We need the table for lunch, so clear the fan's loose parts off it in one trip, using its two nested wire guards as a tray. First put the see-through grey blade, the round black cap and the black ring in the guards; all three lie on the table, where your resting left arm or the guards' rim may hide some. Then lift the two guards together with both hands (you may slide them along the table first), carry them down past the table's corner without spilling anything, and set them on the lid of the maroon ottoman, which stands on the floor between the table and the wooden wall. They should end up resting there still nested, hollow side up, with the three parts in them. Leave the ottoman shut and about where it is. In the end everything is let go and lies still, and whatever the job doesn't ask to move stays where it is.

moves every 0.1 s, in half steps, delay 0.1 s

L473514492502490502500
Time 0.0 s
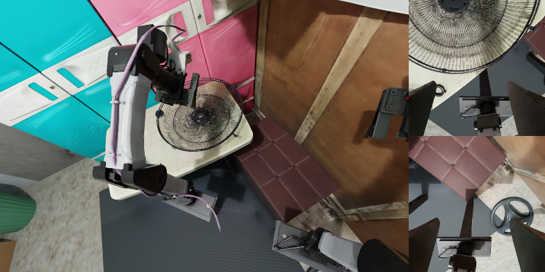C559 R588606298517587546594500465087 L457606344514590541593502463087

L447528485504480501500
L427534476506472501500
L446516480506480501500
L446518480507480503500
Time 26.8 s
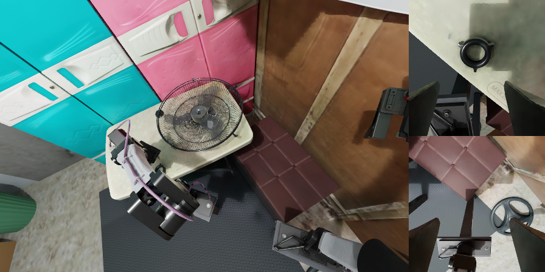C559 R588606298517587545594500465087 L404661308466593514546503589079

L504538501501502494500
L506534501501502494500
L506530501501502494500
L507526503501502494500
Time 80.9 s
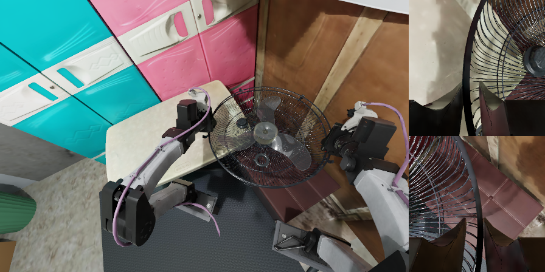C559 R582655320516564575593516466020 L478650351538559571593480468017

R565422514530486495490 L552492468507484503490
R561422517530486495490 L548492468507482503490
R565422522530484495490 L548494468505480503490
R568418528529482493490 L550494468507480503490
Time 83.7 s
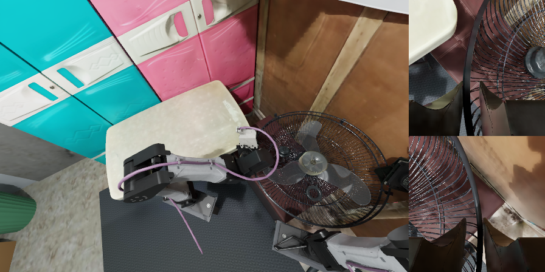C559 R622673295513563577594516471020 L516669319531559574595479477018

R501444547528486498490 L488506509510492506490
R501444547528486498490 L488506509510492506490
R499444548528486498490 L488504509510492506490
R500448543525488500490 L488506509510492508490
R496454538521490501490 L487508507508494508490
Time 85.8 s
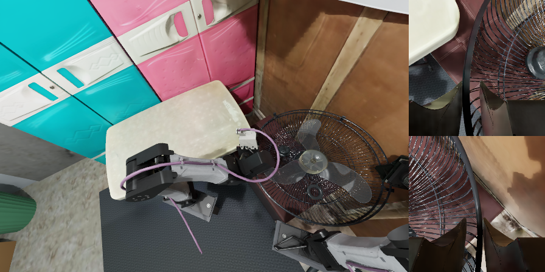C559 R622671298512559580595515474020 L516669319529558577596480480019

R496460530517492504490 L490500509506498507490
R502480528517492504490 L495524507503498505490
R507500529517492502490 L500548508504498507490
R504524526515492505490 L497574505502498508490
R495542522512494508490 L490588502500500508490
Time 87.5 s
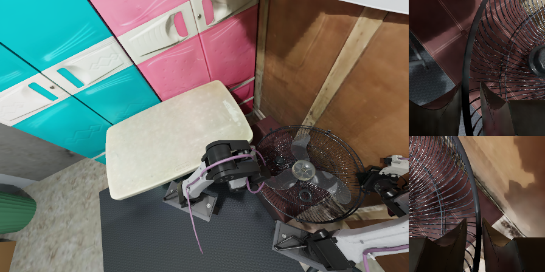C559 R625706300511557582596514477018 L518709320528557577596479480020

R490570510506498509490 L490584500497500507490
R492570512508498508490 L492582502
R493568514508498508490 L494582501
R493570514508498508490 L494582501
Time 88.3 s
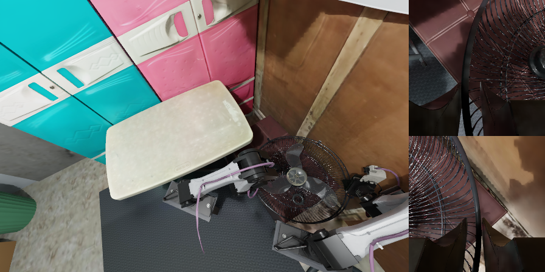C559 R624734299511558580596514476017 L518738320527559576596481481020

R489572513506496507490 L492582500
R489544513508496506490 L490554500
R489534513508496506490 L490542500
R489530515508496506490 L494538501
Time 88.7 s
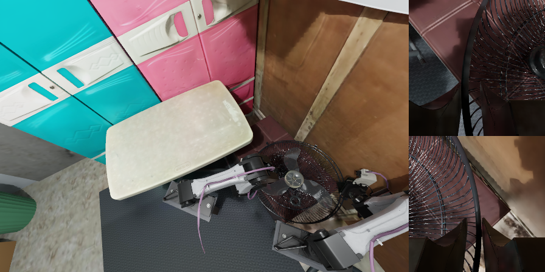C559 R624747299511559580596515476017 L518749319527560576596481481020

R491524514510496506490 L494532501
R489522513510496506490 L492530502
R489520515510496506490 L495526503
R491520514509496504490 L494528501
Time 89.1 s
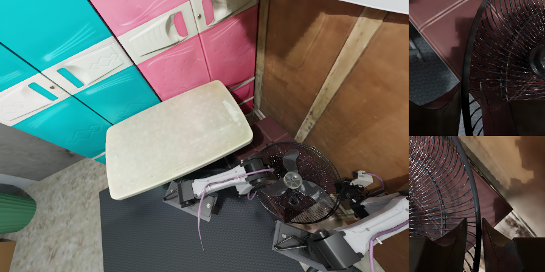C559 R624752299511559580596515476017 L517755319526560576596482481020

R489510515509496504490 L492518502
R491506514509496504490 L494514501
R493504516509496504490 L497514503
R491508514509496504490 L497518503
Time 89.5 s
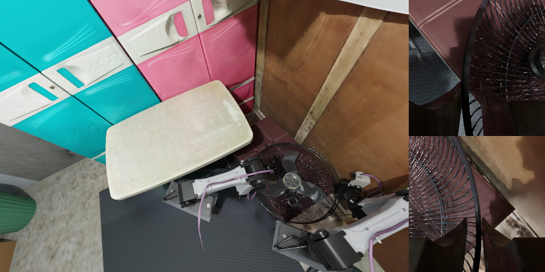C559 R624756299510559580596516476017 L517757320526559576597482481020

R491514512507498505490 L496522501
R490518510505498505490 L494524499
R487520507503498505490 L493524497
R487518505503498505490 L493524497494502501490
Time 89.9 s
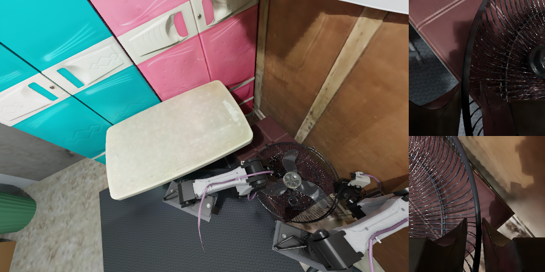C559 R624756300510557582596516477017 L518758320526558577597482481020

R487516505501500506490 L493522497492502502490
R487514505501500506490 L491522496492502502490
R486514503501500506490 L493520497492502502490
R486514503 L493520497492502502490
R486514503 L491520496492502502490
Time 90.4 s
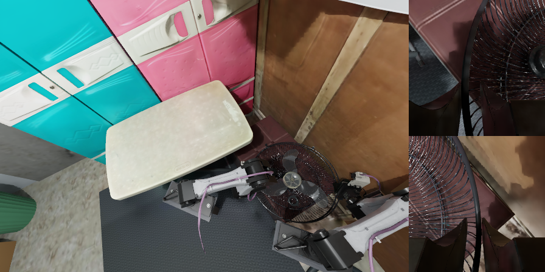C559 R624757300510556582596516478017 L518759320526557578597482481020

R486510503 L493518497492504502490
R486508503 L493518497493504504490
R488508503 L493518497493504504490
R488508503 L493516497493504504490
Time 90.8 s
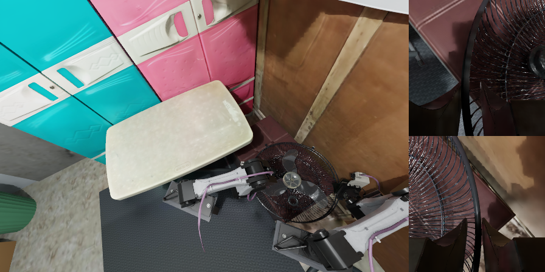C559 R624757301510556582596516478017 L518759320526557578596482481020

R488508503 L493516497493504504490
R488508503 L493516497493504504490
R488506503 L493516497493504504490
R488506503 L493516497493504504490
R488508503 L493516497493504504490
R488508503 L495516495495504503490
R488506503 L495514495495504503490
R488506503 L495514495495504503490
R488508503 L495514495495504503490
R488508503 L495514495495504503490
R488506503 L495514495495504503490
R483502496501500504530 L494500493495504503526
R479496488501500504530 L493486489495504503526
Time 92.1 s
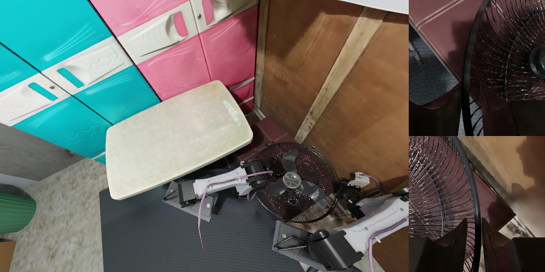C559 R624757301510556582596516477019 L517759320526558577596482481022

R477498489499500506524 L496486491494502501521
R470502486498500511500 L508484492495500495500
R479472490498500509500 L519454494494500491500
R479444490498500509500 L519428496496500491500
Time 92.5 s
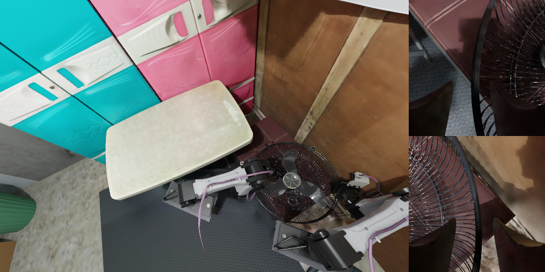C559 R624757300510556583596515478046 L514759320524559577597487480045

R491418496 L521408495495500489500
R505404503 L528404498495500487500
R496398499 L535398490494498485500
R477400491 L542396484494498485500
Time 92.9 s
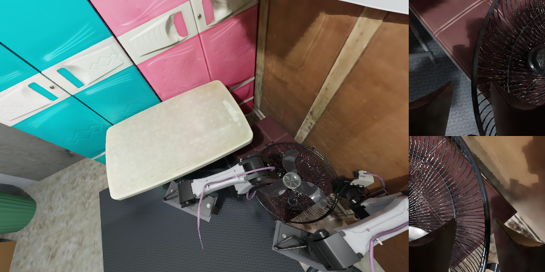C559 R622746300510556582596517477046 L514747320523560576597490479045

R463402484 L550390478496498482500
R459402483 L557388473497498478500
R471432488 L550418476497498478500
R482462494 L539450483497496478500
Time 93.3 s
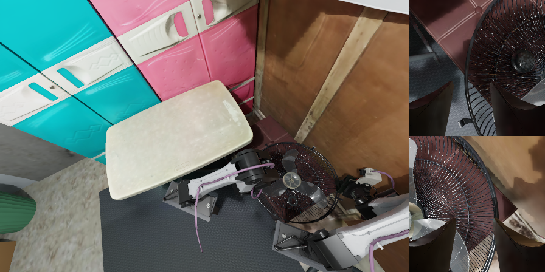C559 R619730298510556582596516477046 L517732318522561576597491479045

R482488494 L520478487496496482500
R480496492499498506500 L515486486494496485500
R482494494499498506500 L520484487494498485500
R482494494499498506500 L522484487496498482500
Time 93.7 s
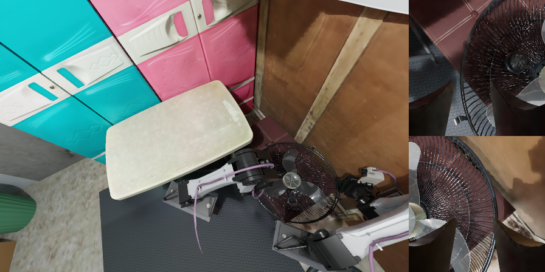C559 R619728298510556582596516478046 L518730318522560577597490480045

R484494493499500506500 L522484487496498482500
R485492495 L522484487496498482500
R485492495501500506500 L522484487494498485500
R485492495501500506500 L520484487494498485500
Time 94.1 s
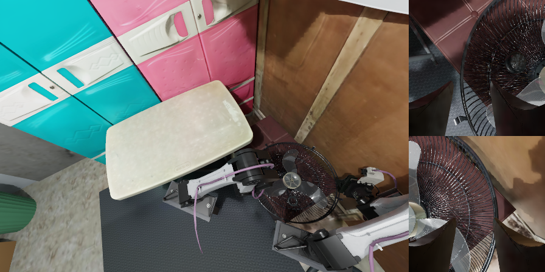C559 R619728298510556582596516478046 L518730318522560577597490480045

R485492495499500506500 L522484487494498485500
R485494495499500506500 L522484487496498482500
R485492495499500506500 L524484486496498482500
R485492495499500506500 L524484486496498482500
R485492495501500506500 L524484486494498483500
R485492495501500506500 L522484487494498483500
R485494495499500506500 L522484487494498483500
R485494495499500506500 L522484487494498483500
R485492495499500506500 L522484487494498483500
R485494495499500506500 L522484487494498483500
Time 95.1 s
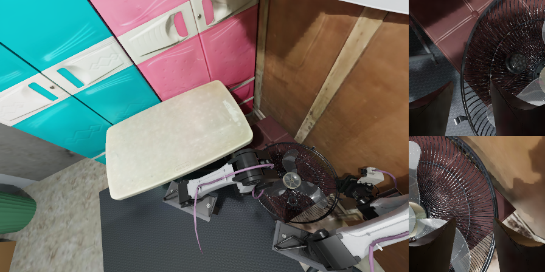C559 R619728298510556582596515478046 L518730318522560577597490480045

R485492495499500506500 L524486488496500484500
R485494495499500506500 L521490491497500488500
R485494495499500506500 L511496493497502495500
R485492495499500506500 L507498496
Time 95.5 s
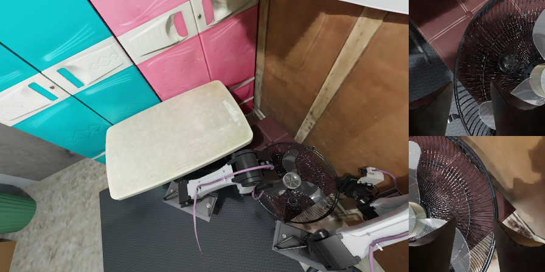C559 R619728298510556582596515478046 L519728317524560577597485481045

R485492495499500506500 L507498496
R485492495501500506500 L507498496
R485492495499500506500 L507498496
R485494495499500506500 L507498496
R485494495499500506500 L507498496
R485492495499500506500 L505498497
R485492495501500506500 L503498497
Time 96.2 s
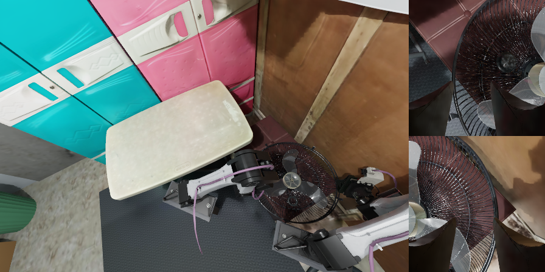C559 R619728298510556582596515478046 L520728316525560576597484481045

R485492495501500506500
R485494495499500506500
R485494495499500506500
R485494495499500506500
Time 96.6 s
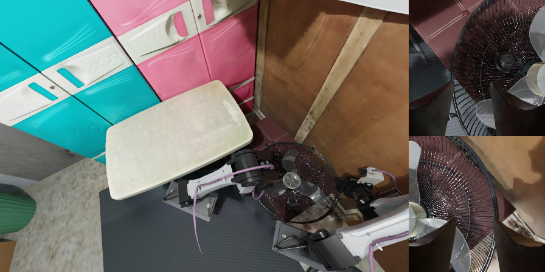C559 R618728298510556582596515478046 L520728316526560576597483480045

done
